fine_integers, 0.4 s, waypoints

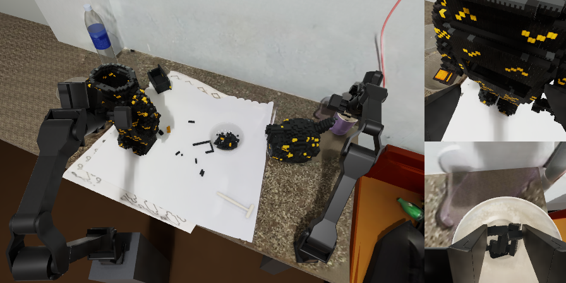R 526 -583 88, 42 -21 -89, -46 -89 -1, 31. L 355 316 290, 77 1 -64, 1 -100 -1, 86. Camera -133 -1 861, 56 -1 -83, -1 -100 1
52644,-58307,8758,28674,-6970,7080,3131,35518,31611,29016,-28304,16,-13282,8600

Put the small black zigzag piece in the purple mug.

52615,-58331,8724,28707,-7000,7038,4289,35520,31624,29038,-28300,-2,-13305,8600
